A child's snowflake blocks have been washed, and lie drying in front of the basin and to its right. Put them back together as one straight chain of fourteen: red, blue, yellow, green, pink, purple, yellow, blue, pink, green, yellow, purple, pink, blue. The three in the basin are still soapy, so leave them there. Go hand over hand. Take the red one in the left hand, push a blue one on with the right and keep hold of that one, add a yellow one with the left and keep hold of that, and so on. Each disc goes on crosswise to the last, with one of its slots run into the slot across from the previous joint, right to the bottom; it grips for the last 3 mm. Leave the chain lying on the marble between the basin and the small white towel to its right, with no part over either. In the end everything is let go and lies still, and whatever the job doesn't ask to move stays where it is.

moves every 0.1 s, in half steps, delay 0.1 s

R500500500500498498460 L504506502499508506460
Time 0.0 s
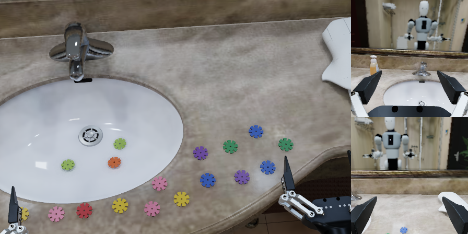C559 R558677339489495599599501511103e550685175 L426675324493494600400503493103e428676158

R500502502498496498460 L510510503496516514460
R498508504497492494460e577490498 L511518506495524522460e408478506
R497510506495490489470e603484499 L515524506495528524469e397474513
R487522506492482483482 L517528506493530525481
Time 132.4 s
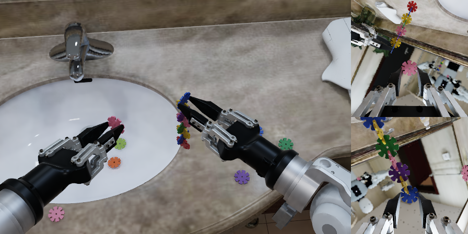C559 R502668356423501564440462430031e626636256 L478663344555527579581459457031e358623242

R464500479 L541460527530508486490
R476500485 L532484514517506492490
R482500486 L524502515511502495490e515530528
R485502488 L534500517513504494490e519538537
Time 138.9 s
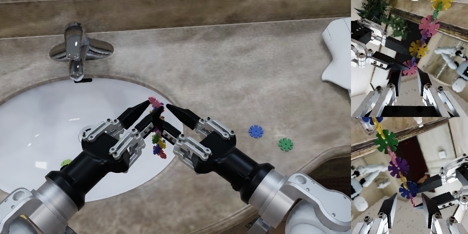C559 R494664348423497564441463428043e625639256 L493663353565499576571463440031e366641254

R555560467469514490500 L500510498
R549578476461518487500 L500502500
R542592487459518487500 L500502500
R540592499461518487500 L500506500
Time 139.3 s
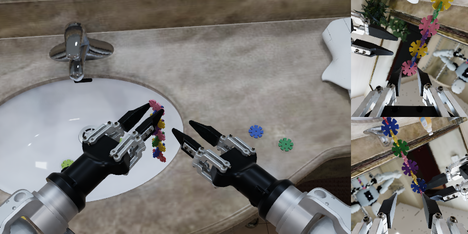C559 R502671346430512571433454442043e628634250 L493665352565501576571462440031e366642254

R544592506461518487500 L502506500502498500490
R549580514461518487500 L502508500
R554570519463520487500e501504496 L500512498
R559560524465520489500e500506498 L498514500498498500490e503522490
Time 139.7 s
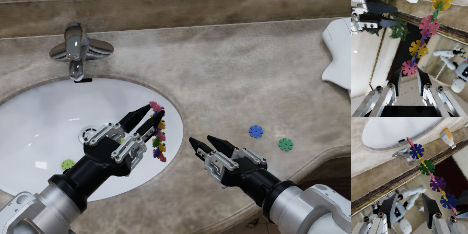C559 R512685351444538574422447467043e629633250 L493666353564500577572463441031e367644254

R560564522463518489500 L502512498e506524489
R563560524463518487500 L502510500
R563550528465520489500 L500510502500498500490
R563548530465520489500 L498508502
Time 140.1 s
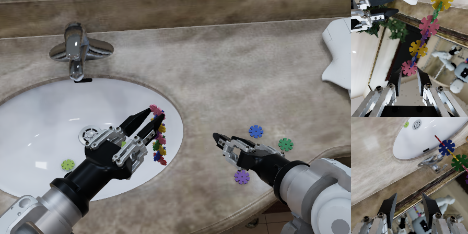C559 R522693356455556570416446489043e628633252 L493668352563501577572462442031e367646253

R565550529463518487500 L500506500
R565546531463518489500 L500504500
R565544531465518489500 Le503516490
R565546531465520489500 Le501516490
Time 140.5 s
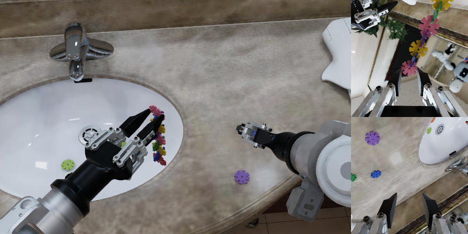C559 R535701364470576558413453516043e625636259 L493669353563501578572462442031e367647253

R563546528465520489500
R561548528465518489500
R561548528465518489500e463530552
R557556524463518489500e457532555
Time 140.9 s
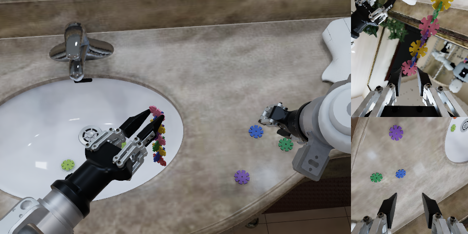C559 R548708371483589542414466538043e619639269 L493669353563500578572462442031e367648252

R550562521463518491500
R546570516463518491500
R543574512463518489500
R526556501477510493500 Le503512492
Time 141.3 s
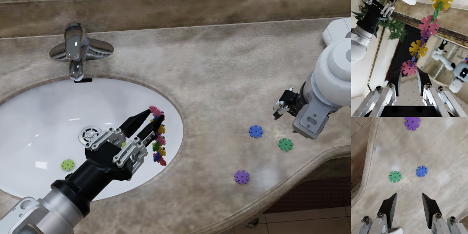C559 R556717376492597524419480555043e611643279 L493669353563501578572462442031e367648251

R514552498480508495500 Le503512492
R517558490475510493500e465492540
R515560490475510493500e460486545
R519542494485504492500
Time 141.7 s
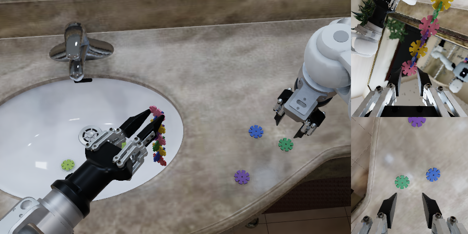C559 R558727378496600509424491564043e603644287 L493669352563501578572462442031e368649251

R515538490489502494500
R510538485488502496500
R508538485488502496500e488488517
R508536485490500497500e490482515
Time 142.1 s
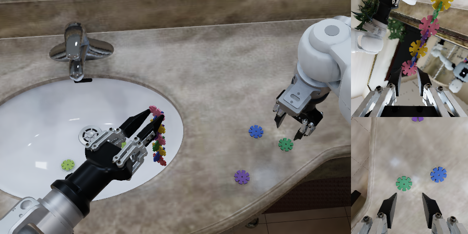C559 R558731378497600504426495567043e599643291 L493669353563501578572462442031e368650251

R516530488493500495500
R514530486492500497500
R510532485490500497500
R508530485492500497500 Le503510494
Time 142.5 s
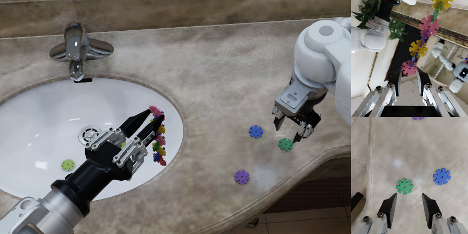C559 R559734379499600502427498568043e597641294 L493669353563501578572462442031e368650250

R508524483494498497500e497488508 Le503510494
R510520483494498497500e501488504
R516514486495498495500
R514514486
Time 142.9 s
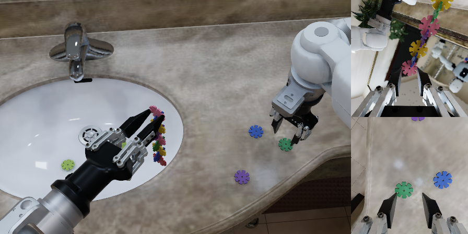C559 R559735379499600502427498568043e596640295 L493669352563501578572462442031e368651250

R510516485
R510514487
R505508493
R503504494
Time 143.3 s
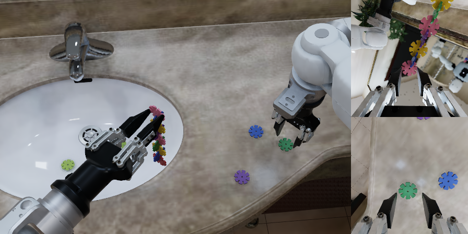C559 R560737377500600500426500567043e596640295 L493669353563501578572462442031e368651250

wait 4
R500506500
R500512498
R500512500
R500508502
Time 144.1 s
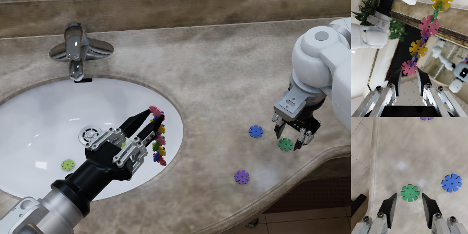C559 R560739376500600499426501567043e596640295 L493669353563501578572462442031e368651250

R498504502500500500496e499488504
Re501488504
hold
hold
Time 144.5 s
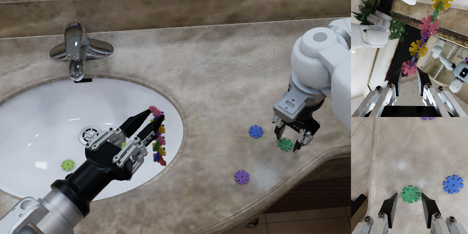C559 R560739376500600499426501567041e596639295 L493669353563501578572462442031e368651250

hold
hold
R498502502502500502476
R498502502502500502476
R500498500500500500483
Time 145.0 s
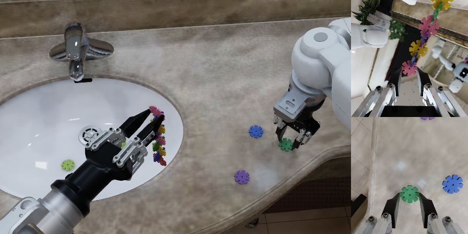C559 R560739377500600499426500567033e596639295 L493669353563501578572462442031e368651250

R500498500500500500487
R500498502500500500487
R500498502500500500487
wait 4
R500492502
R500484502504500501490
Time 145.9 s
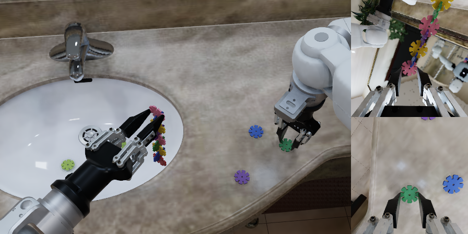C559 R560738376500600499426501567031e598638294 L493669353563501578572462442031e368651250

R494456501518492504490
R494432501529484508490
R487416494535480511490
R477416489535480511490
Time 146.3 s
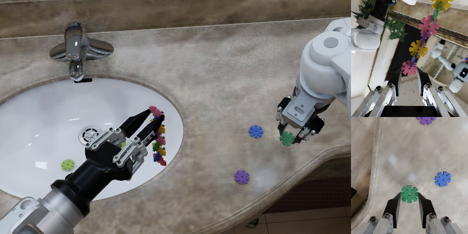C559 R559729376496599512421489561031e605635288 L493669353563501578572462442031e368651250

R468418482533478510490
R464422481533478508490
R460426479535480509490
R455430472533480510490
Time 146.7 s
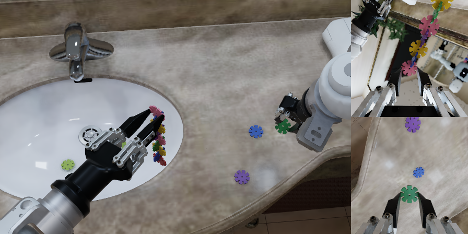C559 R552713374486593535415471543031e618630275 L493669353563501578572462442031e368651250

R456434468533480510490
R455432472533480510490
R456436468531480508490
R455434470533480508490
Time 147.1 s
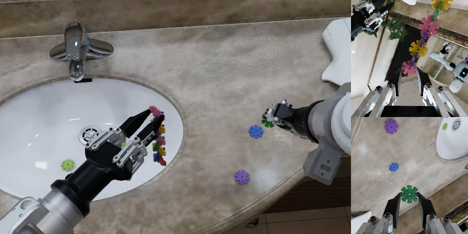C559 R542697368472579555412456519031e626625261 L493669353563501578572462442031e368651250

R453434470533480510490
R455436470531480510490
R455436470533480508490
R457436470533482508490
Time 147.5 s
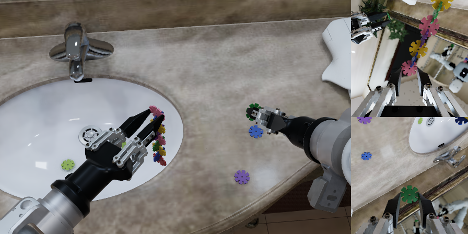C559 R532682363458560568415448494031e630622251 L493669353563501578572462442031e368651250

R456440468531482510490
R458440468531480508490
R456442468531480508490
R455440470531480508490
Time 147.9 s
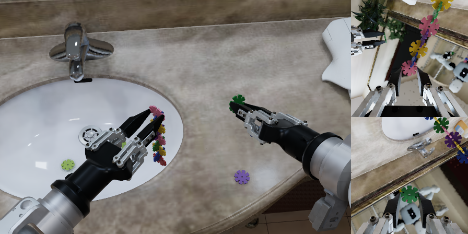C559 R523668357445540573421447469031e632619245 L493669353563501578572462442031e368651250

R449446471531480508490
R447446475531482510490
R441458476529482510490
R436466480527480508490
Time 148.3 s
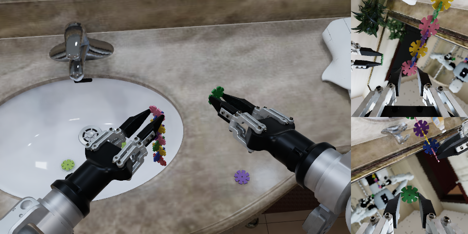C559 R512656352433519572430453447031e632620245 L493669353563501578572462442031e368651250

R453482488517486506490e493532519
R456494496517490506490e489542525
R452498498519488507490
R450502498517488506490
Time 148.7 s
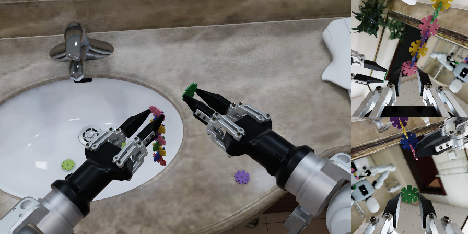C559 R502653350425505566438459433031e630626250 L493669353563501578572462442031e368651250

R470502500512494504490
R476512499
R480516499
R480516497
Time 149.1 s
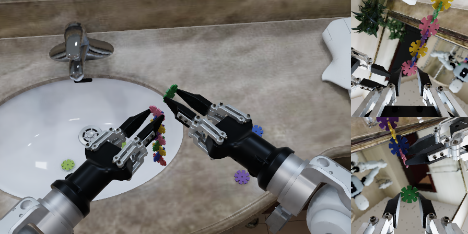C559 R497654350424501565440462430031e628631255 L493669353563501578572462442031e368651250

R486514498
R488510498
R488510500
R488510500
